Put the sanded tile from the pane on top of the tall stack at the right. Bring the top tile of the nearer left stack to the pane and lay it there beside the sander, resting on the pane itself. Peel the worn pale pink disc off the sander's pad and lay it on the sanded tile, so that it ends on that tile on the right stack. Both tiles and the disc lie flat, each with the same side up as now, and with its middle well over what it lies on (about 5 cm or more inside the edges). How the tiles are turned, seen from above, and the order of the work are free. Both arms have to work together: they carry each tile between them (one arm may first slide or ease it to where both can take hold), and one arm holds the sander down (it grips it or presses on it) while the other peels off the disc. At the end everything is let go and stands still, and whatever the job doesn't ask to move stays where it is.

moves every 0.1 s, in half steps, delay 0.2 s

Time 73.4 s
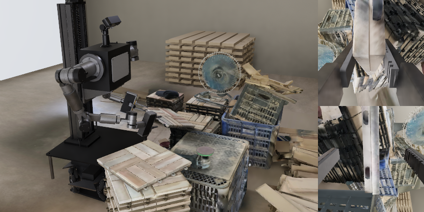C520 R499718757553525581535407506070e393679674 L476714806594535503465593492023e384635848

hold
hold
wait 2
R506504509
R512508518
R515506522
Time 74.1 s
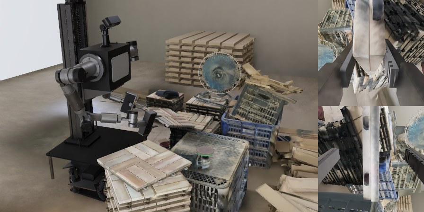C520 R499719759551526582535407508070e395678675 L476714806594535503465593492023e384635848

R513506520
R512506518
R512504515
R510502514
R508502513
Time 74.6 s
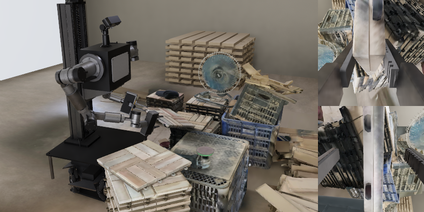C520 R502720764551526582535407508070e400677676 L476714806594535503465593492023e384635848

R508502513
R507504512
R508504510
R506502509
R506500509
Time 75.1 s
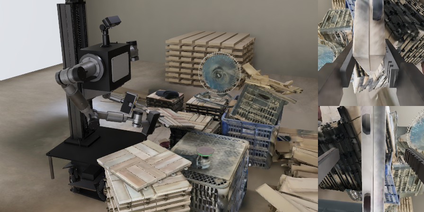C520 R504722767551526582535407508070e404676677 L476714806594535503465593492023e384635848

R504502508
R506502506e508504491
R504502505e508504491
R504502505
R504502505
